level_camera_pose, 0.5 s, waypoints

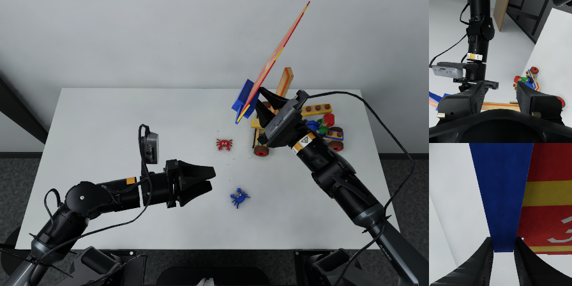R 107 495 346, -58 2 81, 48 -80 37, 22. L -10 518 163, 95 19 24, -13 96 -26, 43. Camera 884, 1 91 42, 100 -1 0
R527624337442502581548420537022 L497629291595519524487596474043

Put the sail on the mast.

R539619351466514593574443536008 L497628290596518524489596475044
